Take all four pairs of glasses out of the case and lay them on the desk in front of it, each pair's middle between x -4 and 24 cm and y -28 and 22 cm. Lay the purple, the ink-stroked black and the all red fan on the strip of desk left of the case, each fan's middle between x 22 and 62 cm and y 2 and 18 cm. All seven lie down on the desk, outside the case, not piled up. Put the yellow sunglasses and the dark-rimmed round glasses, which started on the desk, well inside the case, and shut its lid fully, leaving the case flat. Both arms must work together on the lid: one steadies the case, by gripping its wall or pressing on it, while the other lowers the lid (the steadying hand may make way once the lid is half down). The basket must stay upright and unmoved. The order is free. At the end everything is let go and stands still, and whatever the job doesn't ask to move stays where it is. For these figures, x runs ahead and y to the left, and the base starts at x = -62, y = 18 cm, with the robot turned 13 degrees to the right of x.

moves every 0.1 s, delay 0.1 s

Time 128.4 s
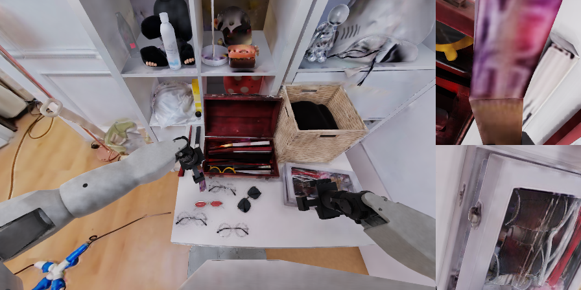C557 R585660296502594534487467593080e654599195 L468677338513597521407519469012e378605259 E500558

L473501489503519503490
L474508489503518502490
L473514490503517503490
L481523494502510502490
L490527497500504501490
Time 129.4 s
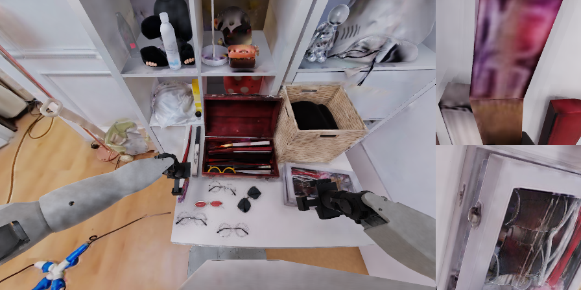C557 R585660296502594534487467593080e654599195 L456691333517596522401517501012e372602251 E500558

L499510499
L499508501
L499506501
L499507501
L499505500
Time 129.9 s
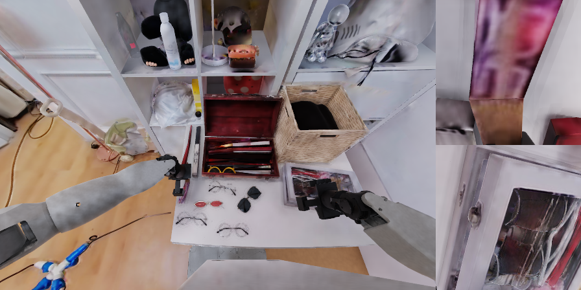C557 R585660296502594534487467593080e654599195 L456696332517596521401517501012e373604251 E500558

L499504500
L499503501
L499502501500500501515
L499501500500500501515
L499500500500500500513
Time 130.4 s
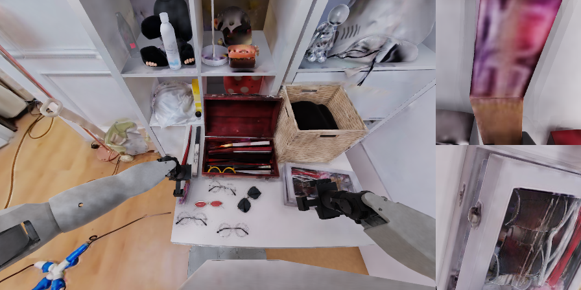C557 R585660296502594534487467593080e654599195 L457697332517596520401517501024e374605251 E500558

hold
L498500501
L498500501
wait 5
L500493500
L500487500
L501473499
L502459500
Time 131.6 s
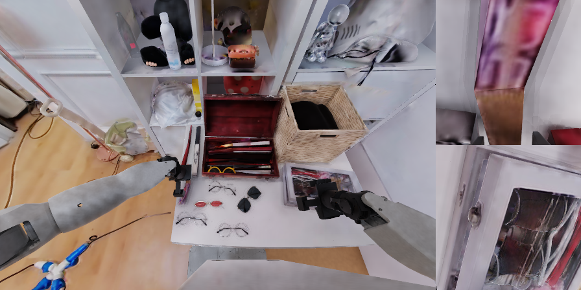C557 R585660296502594534487467593080e654599195 L457695331516597520401517501026e374604251 E500558

L514462498501495501540
L525472495501491503540
L533482490499492501536
L542490485498493500516
L538496487499490501506
